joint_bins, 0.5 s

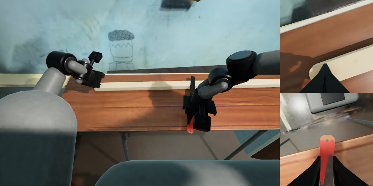R joints -82 55 -95 -108 -18 -29 -58, 344 -127 44, -16 7 -98, 26 96 2, 19. L joints -8 43 4 -127 52 79 7, 544 253 65, 57 -14 -81, -30 -95 -5, 0. Torso joints 577. Base. Camera 63 62 486, 70 0 -71, 0 -100 -1

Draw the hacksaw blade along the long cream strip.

135 97 138 124 137 146 112 0 128 128 128 128 128 128 128 0 128 128 128 128
